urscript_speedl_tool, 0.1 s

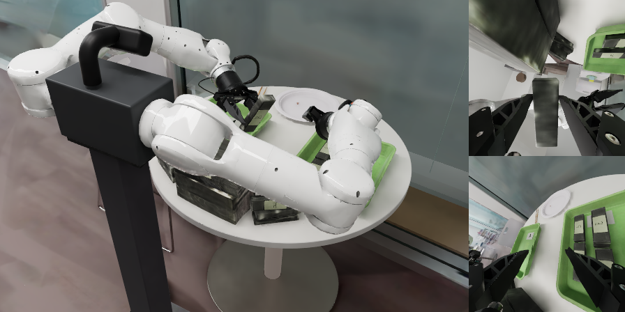R 233 720 1097, -22 55 80, 75 63 -22, 65. L 40 669 1049, 40 35 -85, 81 28 51, 41. Camera 922, -1 60 80, 100 1 0

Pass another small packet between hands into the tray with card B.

speedl(in_tool([0.014, -0.079, -0.035, 0.39, 0.02, 0.09]), a=5) # right
rq_move(20) # right
speedl(in_tool([0.012, 0.038, -0.015, -0.11, -0.81, -0.72]), a=5) # left
rq_move(164) # left
